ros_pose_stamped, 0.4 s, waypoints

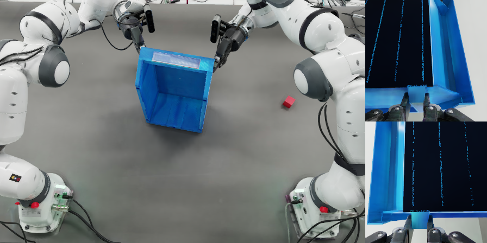R 395 -113 314, -86 52 0, 0 0 -100, 18. L 437 132 316, -90 -44 -1, -1 0 100, 18. Camera -188 -18 1174, 40 1 -92, 2 -100 0
right_pose: {position: {x: 0.3954, y: -0.1131, z: 0.3139}, orientation: {x: -0.617, y: -0.347, z: 0.347, w: 0.615}}
right_gripper: {position: 0.0179}
left_pose: {position: {x: 0.4373, y: 0.1317, z: 0.3157}, orientation: {x: 0.602, y: -0.377, z: -0.370, w: 0.599}}
left_gripper: {position: 0.0184}

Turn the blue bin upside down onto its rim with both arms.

right_pose: {position: {x: 0.3929, y: -0.1149, z: 0.3108}, orientation: {x: -0.618, y: -0.348, z: 0.349, w: 0.613}}
right_gripper: {position: 0.0000}
left_pose: {position: {x: 0.4334, y: 0.1297, z: 0.3116}, orientation: {x: 0.602, y: -0.376, z: -0.374, w: 0.598}}
left_gripper: {position: 0.0000}
